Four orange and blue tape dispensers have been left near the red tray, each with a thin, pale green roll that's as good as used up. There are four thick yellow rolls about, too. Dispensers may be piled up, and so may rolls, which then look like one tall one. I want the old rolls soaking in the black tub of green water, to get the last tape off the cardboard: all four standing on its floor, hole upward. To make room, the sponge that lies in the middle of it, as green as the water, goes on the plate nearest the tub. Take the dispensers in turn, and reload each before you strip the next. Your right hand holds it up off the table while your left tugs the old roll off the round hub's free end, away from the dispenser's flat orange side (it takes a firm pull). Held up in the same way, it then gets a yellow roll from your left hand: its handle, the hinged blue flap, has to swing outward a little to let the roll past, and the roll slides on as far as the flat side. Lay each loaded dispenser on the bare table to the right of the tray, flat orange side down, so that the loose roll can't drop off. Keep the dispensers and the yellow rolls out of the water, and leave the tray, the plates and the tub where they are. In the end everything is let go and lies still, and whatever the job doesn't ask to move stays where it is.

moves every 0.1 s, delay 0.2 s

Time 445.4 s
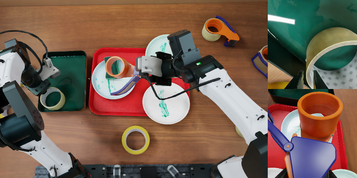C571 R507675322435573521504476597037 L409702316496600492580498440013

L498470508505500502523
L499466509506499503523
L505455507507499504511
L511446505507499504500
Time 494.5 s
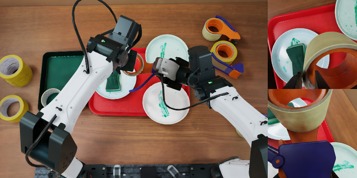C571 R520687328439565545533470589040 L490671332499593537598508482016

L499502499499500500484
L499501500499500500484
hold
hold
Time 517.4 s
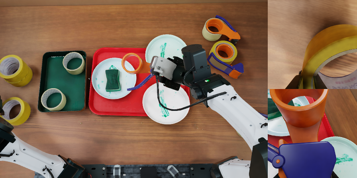C571 R520686328447572546535470589039 L375701298505600492595498530012

L520437518504502514490
L528439514502501513490
L539434514501502513490
L543428518504503516490
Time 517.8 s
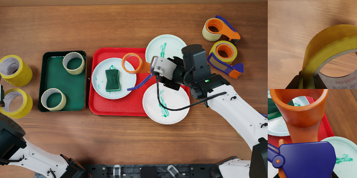C571 R520686328447572546535470589039 L384686302499600492597503524012

L544429518506503517490
L545433516506502517490
L547437515507501516490
L549440515508501516490
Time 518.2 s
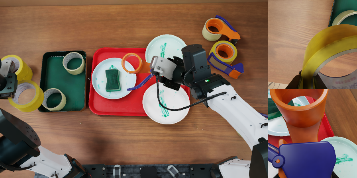C571 R520686328447572546535470589039 L401671306490599490598511516012

L543447513512500516490
L537453511515499515490
L532457507517498514490
L533460506517498512490
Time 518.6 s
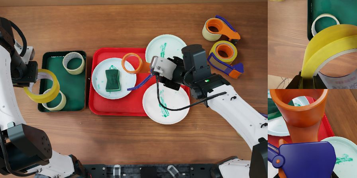C571 R520686328447572546535470589039 L419659310480598494597521509012

L535462505517498511490
L536464505517498510490
L524470503515497508490
L524471503515497506490
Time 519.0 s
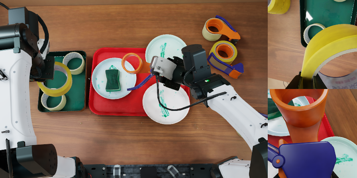C571 R520686328447572546535470589039 L432653313472596506596528507012

L527471505516498506490
L536470507518499506490
L526471505517498505490
L525471506517497504490
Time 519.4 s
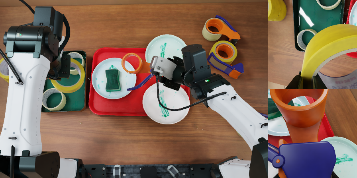C571 R520686328447572546535470589039 L443651314468594513595531506012

L528472507517498503490
L536472510518500503490
L525475508516498502490
L525479509514498503490
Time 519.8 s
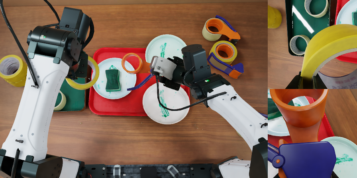C571 R520686328447572546535470589039 L454649315467592521594533505012

L529483511512498504490
L538486514512500504490
L527486510511499503490
L525488509510498504490
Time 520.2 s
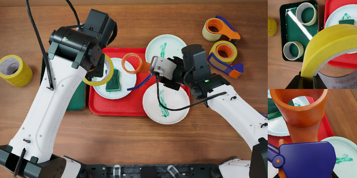C571 R520686328447572546535470589039 L465648317467590529594534504012

L528487511510499504490
L536491513509501505490
L526491509508500505490
L525493509510500503490
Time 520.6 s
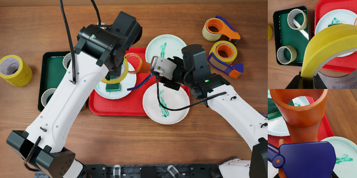C571 R520686328447572546535470589039 L476651319465588532593537501012

L524493510513500502490
L527493511514501501490
L524496509512501501490
L514495506510500502490
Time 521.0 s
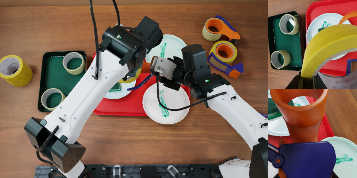C571 R520686328447572546535470589039 L486654321464586535592538499012

L507497506509499502490
L504499506508499502490
L503500506508499502490
L503499504507499502490
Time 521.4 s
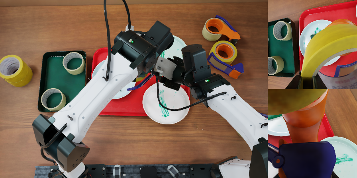C571 R520686328447572546535470589039 L492657323466585540593537499012

L502497504507499502490
L502496504507499502490
L502497504507499502490
L503497504507500502490
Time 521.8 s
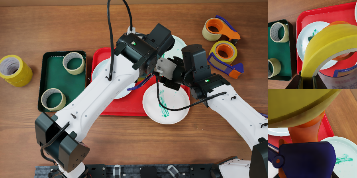C571 R520686328447572546535470589039 L493660324466585542593537499012

L502494503506500502490
L501491502506499503490
L500489501506499503490
L500489502506499502490
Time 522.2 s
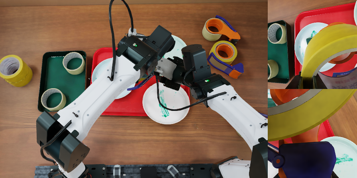C571 R520686328447572546535470589039 L494663325467584542593537500012

L500489501506499502490
L500488501506499502490
L500489501506499501490
L499490501504499501490
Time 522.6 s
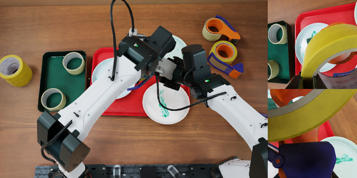C571 R520686328447572546535470589039 L494663325466583543592538500012

L499492501503499500490
L499493501
L501494501
L501494500
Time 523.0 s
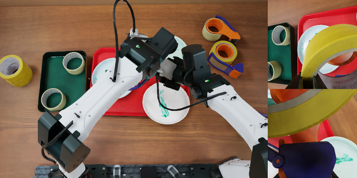C571 R520686328447572546535470589039 L494662325463581545592540502012

L501494500
L501495500
L501496500
L500497499
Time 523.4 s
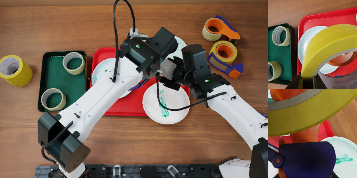C571 R520686328447572546535470589039 L494661325464581546592540502012

L500498499
L500498499
hold
hold
hold
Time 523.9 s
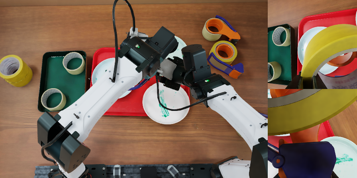C571 R520686328447572546535470589039 L494661326464581546592540502012

hold
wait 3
L501505500500501498490
L501508501500502496490
L500509500500502497490
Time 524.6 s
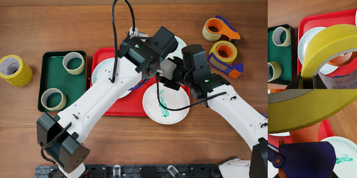C571 R520686328447572546535470589039 L494660326464581547592539503012

L496515499497502500490
L495519501496501502490
L495520501496501503490
L494520502496501503490
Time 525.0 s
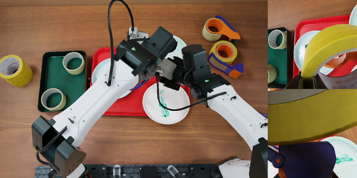C571 R520686328447572546535470589039 L495659326469581550594534503012

L493521503496501503490
L493519503496501503490
L492516501496500503490
L492514501496500503490
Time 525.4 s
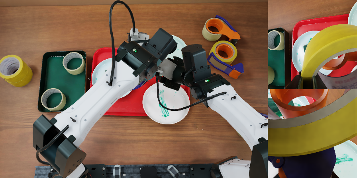C571 R520686328447572546535470589039 L496662327470581550594534502011

L492514501496500502490
L492514501496500502490
L493514501496500503490
L495511500497500502490
L498508500
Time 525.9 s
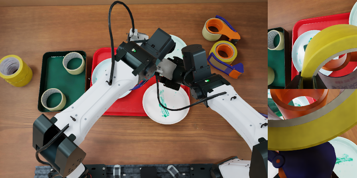C571 R520686328447572546535470589039 L495663327470582549594534501011

L499506500
L499503501
L500502501
L500502501
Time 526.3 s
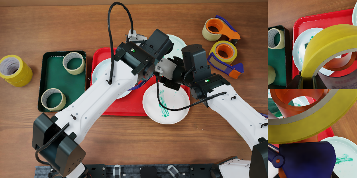C571 R520686328447572546535470589039 L494665327469582548593536500011

L501502501
hold
L500502500
L500502500
L500502500
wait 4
L498502502
L495502505500499501490
L493503505
L493502505
L495502503
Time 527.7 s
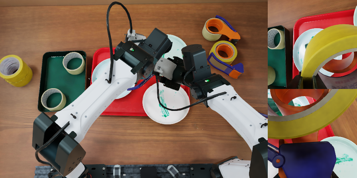C571 R520686328447572546535470589039 L493665328468582548593535501011

L496502503
L496503502
L496503502
L496502502
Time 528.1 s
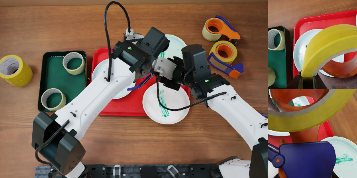C571 R520686328447572546535470589039 L492667329468582547594535501011

L496502502
L495502503499502498490
L493502504498503495490
L491501504496504492490
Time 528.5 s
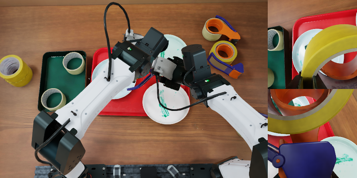C571 R520686328447572546536470588039 L492668329469583547594535500011

R498497499 L489499503495505491490
R497495499 L488497502495505490490
R497495499 L488497502495505489490
R498496499 L489497502495505489490
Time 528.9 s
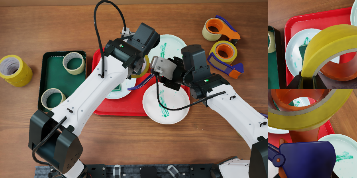C571 R520687328449573546536470588039 L491670331479588543597525495011

R498496500 L490496502496506489490
R499496500 L492497502497506490490
R500497501 L494497501497505490490
R501497501 L496495500499504493490
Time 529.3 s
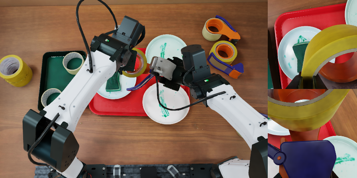C571 R519687328447572545535471589039 L488672333493593537599512489011

R502497502 L498496501500503494490
R502498502 L499497501500503495490
R502499502 L500498501500503495490
R502500502 L500497500500503496490
